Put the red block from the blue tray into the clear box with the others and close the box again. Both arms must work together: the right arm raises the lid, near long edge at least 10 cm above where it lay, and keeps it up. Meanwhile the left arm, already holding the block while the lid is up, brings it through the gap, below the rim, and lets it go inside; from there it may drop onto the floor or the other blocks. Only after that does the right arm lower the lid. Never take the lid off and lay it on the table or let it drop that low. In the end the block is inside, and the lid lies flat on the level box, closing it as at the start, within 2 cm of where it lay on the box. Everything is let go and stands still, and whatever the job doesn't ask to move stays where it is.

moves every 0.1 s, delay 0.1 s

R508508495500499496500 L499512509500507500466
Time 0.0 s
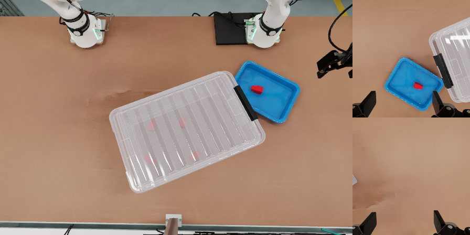C571 R347633337498600502401498512090e363594448 L619643332502600499400502502089e627594449

R516516490500498492500 L498524517500515500466
R529528482500497486500 L496541530500525500467
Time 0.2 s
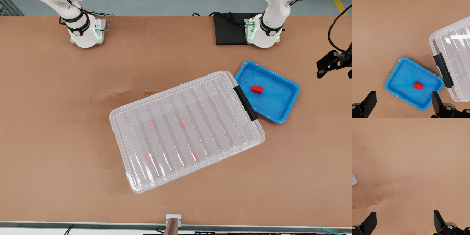C571 R349634336500600502401500512090e363595448 L619645333503600500400502507071e627594450

R537537476499496482500 L494552541499532501485
R540543473499496479500 L493559551499536501500
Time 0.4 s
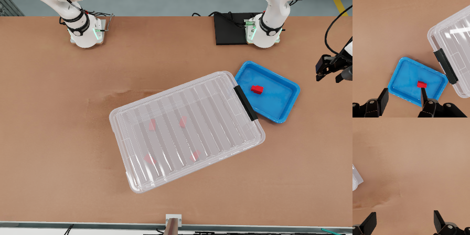C571 R352637334506600502401505511090e363595447 L619650334503600501402503517055e627593452

R541544472499495478500 L493561556498538502500
R541544473499495478500 L494562557498538502500
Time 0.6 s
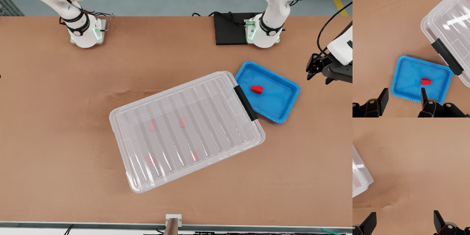C571 R359644330516599503402515509090e362596444 L617659340503600501407502536056e626593458

R542542473499495477500 L494563555498539503500
R542541473499496477500 L494564553498539503500
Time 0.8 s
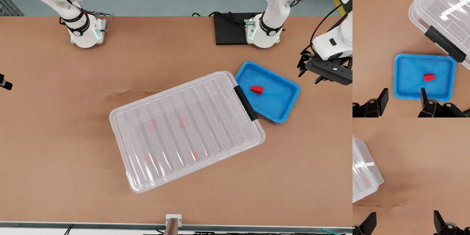C571 R367653324529596503404529506090e362597440 L617671349503600501418502558056e626592467

R543540472499496477500 L493564550498539503500
R542540472499496477500 L493564547498539503500
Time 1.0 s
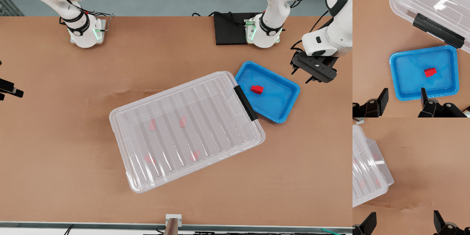C571 R373659320539592504408539504090e361599436 L616681355502600501432501573056e627592472

R543540471498495477500 L493564545498539503500
R544540471498495477500 L493564542498539503500
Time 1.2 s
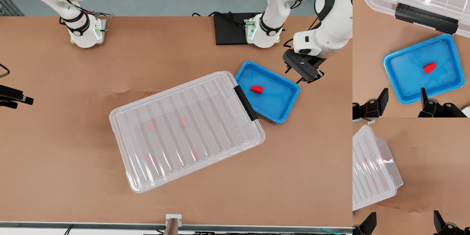C571 R379666316549587505413549502090e361601431 L616691361502600501448500585056e628593476

R544539471498496477500 L493564540498539502500
R544538471498496477500 L493565538498539502500
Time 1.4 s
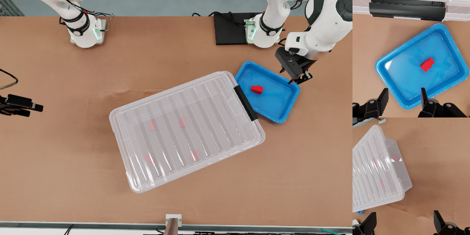C571 R384671313556582506417556501090e361603428 L615699365502600501461500592056e629593477

R544538470498496477500 L494565536498539502500
R543537469498496477500 L496565534498539501500
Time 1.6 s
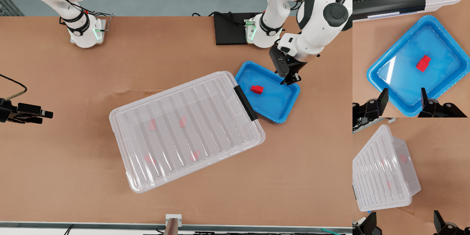C571 R391678310565576507424565499090e360606423 L614710370501600501480499598056e630593478

R543535467498496477500 L497566531499539501500
R539531467498496478500 L498563526499537500500
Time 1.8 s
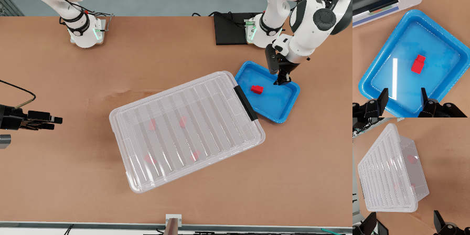C571 R397685307572568509431573498090e360610417 L613720375500600501499499600056e631593477

R536527467498497480500 L498560521499534499500
R524514474498498486500 L499541512500523499500
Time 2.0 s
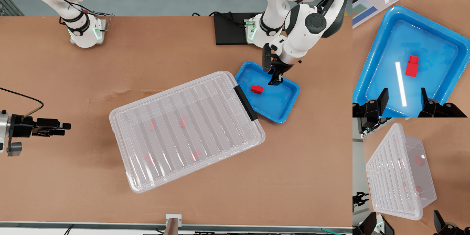C571 R405692302580559510441580496090e359617410 L613731381499600500522500598056e631593473

R513502482498499491500 L499523505500514499500
R506492488498499494500 L500508499500507499500
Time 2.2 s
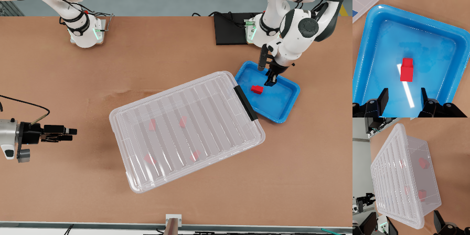C571 R407697300582556511444583496090e358620406 L613737383500600501530499595056e631592470

R503485493497500495500 L501500496499504500500
R502484495498500496500 L501497496498503500500
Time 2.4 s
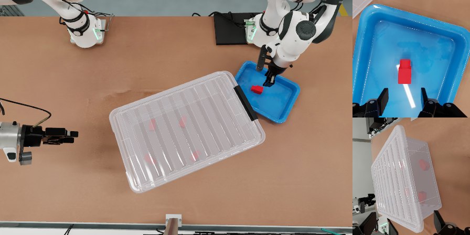C571 R407697299582556511444583496090e358622405 L613738383500600501531499595056e631592468

R502487497498499496500 L501497496
R502491499499499497500 L500497497
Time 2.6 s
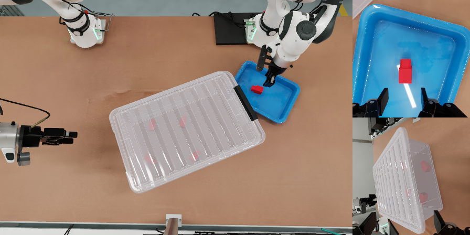C571 R408694298583555510446584495090e358622405 L613737382500600501532499595056e631592468

R501495500 L500498499
hold
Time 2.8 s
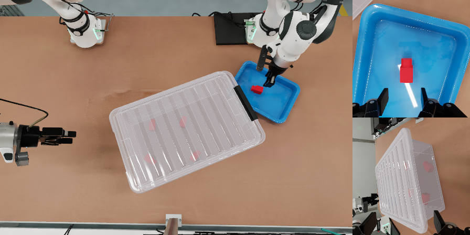C571 R408693298584554510447584494090e357622406 L613737382500600500533500594056e631592468

hold
R501502500
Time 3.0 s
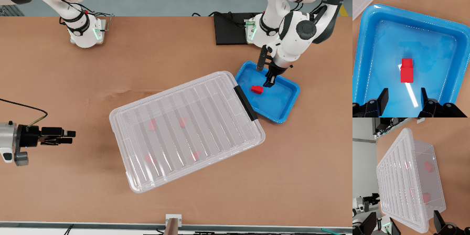C571 R408693298584553510447585494090e357622406 L613737382500600500533500594056e631592468

R501502500
R501502500
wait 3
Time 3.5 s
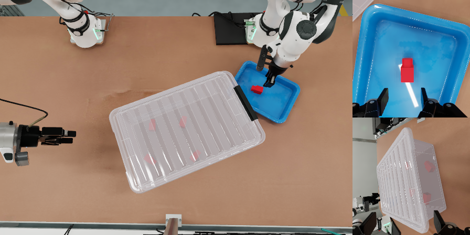C571 R408693298584553510447585494090e357622405 L613737381500600500533500594056e631592468

hold
L500500502
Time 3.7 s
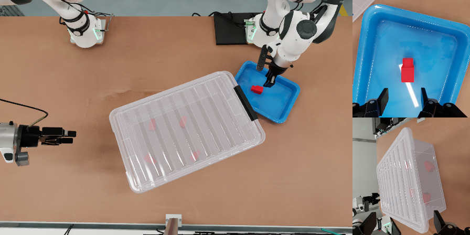C571 R408693298584553510447585494090e357622405 L613737381500600499533501594056e631592469

L500501502
L500501502
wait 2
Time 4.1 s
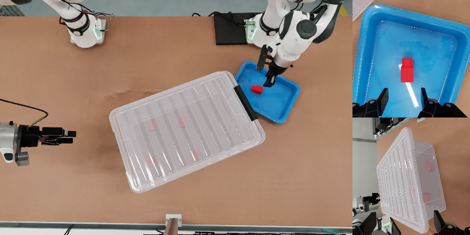C571 R408693298584553510447585494090e357622405 L613737382500600500533500594056e631592469

hold
hold
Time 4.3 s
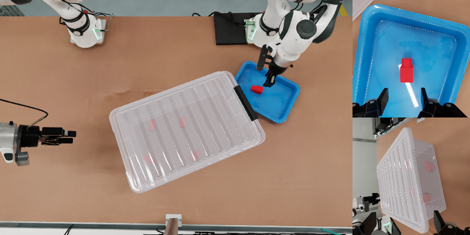C571 R408693298584553510447585494090e357622405 L613737382500600500533500594056e631592469

hold
R507510496500501494460 L498506500
R513521493501501489460 L497512500
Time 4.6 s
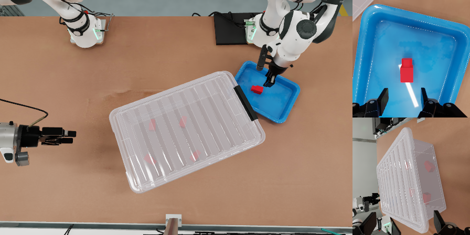C571 R408693298585552510448585494089e357622405 L613737382500600500533500594056e631592469

R521536489502501483460 L495521500
R525547487503501479472 L494530500
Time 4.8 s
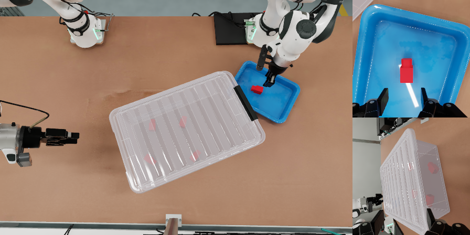C571 R411696297588546510454589495053e357625403 L613738382500600499534501594056e631592468

R527551484503501476489 L493536499
R526550481503502475493 L493540498
